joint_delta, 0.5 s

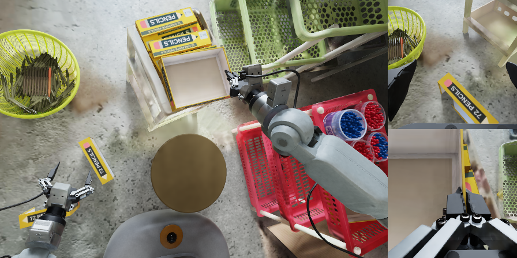R joints -116 -54 82 92 137 -21 30, 696 -118 605, 70 19 -69, 26 -97 0, 2. L joints 101 -45 -56 -126 -47 34 6, 417 341 411, 79 -20 -58, -25 -97 -2, 92. Camera 442 191 1253, 11 -29 -95, -3 -96 28

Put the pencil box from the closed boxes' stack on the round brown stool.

R523502509493515476505498
